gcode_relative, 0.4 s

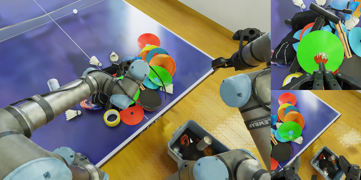R 382 -361 402, 47 0 -88, 0 -100 0, 88. L 406 71 186, 37 23 -90, 37 -92 -9, 0. Camera -102 -10 922, 55 4 -83, 7 -100 0

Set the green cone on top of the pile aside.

T2 G91 G1 X6.3 Y1.3 Z-14.8 A0.0 B0.0 C0.0 S0.0
